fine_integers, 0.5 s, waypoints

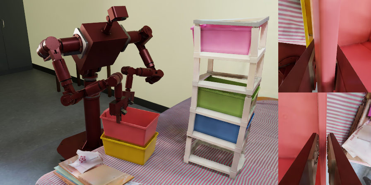R 364 -141 292, -1 0 -100, 37 -93 0, 8. L 216 24 260, 11 -30 -95, 36 -88 32, 9. Camera 1510 -999 1000, -70 63 -34, 67 75 0
36418,-14146,29215,30835,5985,-120,770,21581,2449,26031,27676,5433,769,872

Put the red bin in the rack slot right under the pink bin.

36558,-14397,33784,30814,6043,-110,2556,21837,2500,29584,27590,5418,831,0
